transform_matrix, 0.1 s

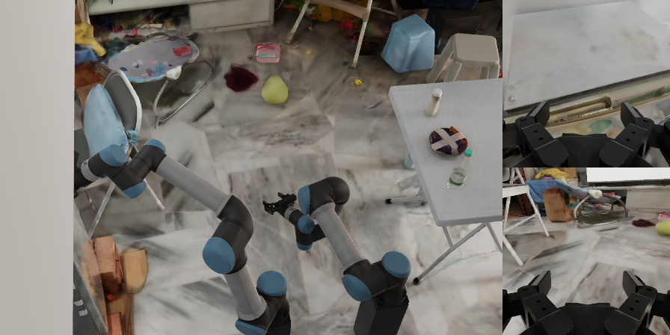R 667 112 325, 86 41 -29, 41 -91 -5, 85. L 264 959 1082, 13 75 -65, 98 -17 0, 85. Camera -1178 539 2800, 64 -11 -76, -17 -98 0
right matrix: 0.285 0.414 0.865 0.667 0.080 -0.909 0.409 0.112 0.955 -0.048 -0.292 0.325; gripper: 0.085
left matrix: 0.115 0.985 0.131 0.264 0.637 -0.175 0.751 0.959 0.762 -0.003 -0.647 1.082; gripper: 0.085

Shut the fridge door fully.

left matrix: 0.115 0.985 0.130 0.264 0.637 -0.174 0.751 0.956 0.763 -0.003 -0.647 1.086
